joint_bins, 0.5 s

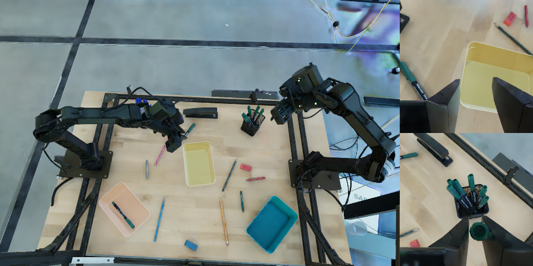R joints -46 63 77 -72 0 -1, 181 -290 285, 38 36 -85, 69 -73 0, 10. L joints 19 84 59 -25 10 -7, 95 73 166, 4 -66 -75, -93 -30 21, 28. Camera -298 -6 1039, 42 1 -91, 5 -100 1

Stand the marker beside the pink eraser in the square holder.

128 128 128 128 128 128 0 134 197 208 37 108 76 91
